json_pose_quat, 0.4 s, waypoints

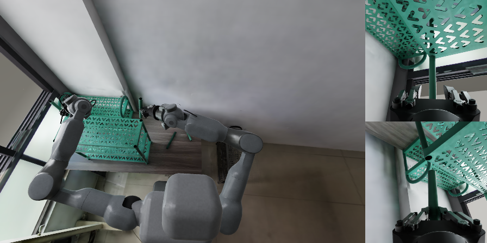R 538 250 580, 48 69 -55, -73 66 19, 18. L 513 698 577, 31 72 -62, -92 40 0, 46. Camera 25 -3 1383, 48 0 -88, 4 -100 2
{"right": {"position": [0.538, 0.250, 0.580], "rotation": [0.394, -0.316, 0.821, 0.267], "gripper": 0.018}, "left": {"position": [0.513, 0.698, 0.577], "rotation": [0.366, -0.493, 0.752, 0.241], "gripper": 0.046}}

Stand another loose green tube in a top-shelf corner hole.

{"right": {"position": [0.529, 0.275, 0.555], "rotation": [0.393, -0.392, 0.811, 0.187], "gripper": 0.000}, "left": {"position": [0.513, 0.698, 0.576], "rotation": [0.367, -0.494, 0.751, 0.240]}}
